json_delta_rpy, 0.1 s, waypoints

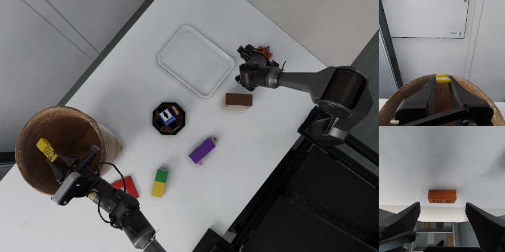R 334 -375 49, 3 -66 -75, 100 5 0, 83. L 579 287 312, 100 5 0, 5 -100 -2, 25. Camera 335 44 938, 5 -6 -100, -77 -64 0

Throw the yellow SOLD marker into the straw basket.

{"right": {"position": {"x": 7.3, "y": 1.5, "z": 9.7}, "rotation": {"roll": 1.9, "pitch": -2.9, "yaw": -1.8}, "grip": 0.71}, "left": {"position": {"x": 0.2, "y": 0.0, "z": 0.0}, "rotation": {"roll": -0.2, "pitch": 0.0, "yaw": -0.2}, "grip": 0.60}}
